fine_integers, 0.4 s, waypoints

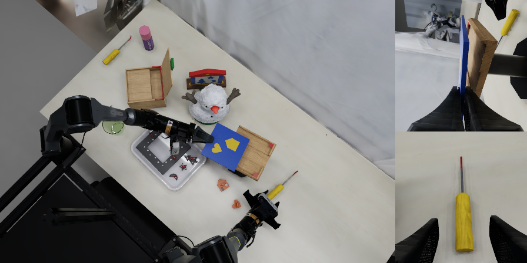R 383 -414 63, 81 -9 -58, -11 -99 -1, 50. L 376 -112 182, 41 -91 -8, -11 4 -99, 4. Camera 170 -243 1273, 18 16 -97, 67 -74 0
38340,-41407,6301,27428,-1611,14233,4983,37571,-11217,18208,-5449,20914,-19588,398

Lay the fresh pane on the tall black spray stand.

38318,-41411,6296,27430,-1614,14217,4976,38893,-13022,18333,-5026,20468,-20171,0
